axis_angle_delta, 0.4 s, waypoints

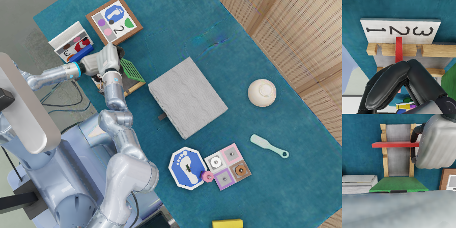R 352 233 211, 7 0 -100, 1 100 0, 23, tips -21 91 116, -41 109 144, -39 76 93, -50 75 74, -64 75 60. L 294 272 47, -1 -53 -85, 100 1 -2, 9, tips 9 97 113, 33 104 144, 30 71 85, 43 79 70, 57 75 56. Camera 304 -154 1217, 10 14 -99, 82 -58 0

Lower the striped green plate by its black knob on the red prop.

right position: 0.0 0.0 0.0; gripper: 0.8; thumb: 0.0 0.0 0.0; index: 0.0 0.0 0.0; middle: 0.0 0.0 0.0
left rotation: -0.56 0.77 -0.30 0.1; gripper: 2.8; thumb: 0.1 -0.2 0.4; index: 0.1 0.6 0.3
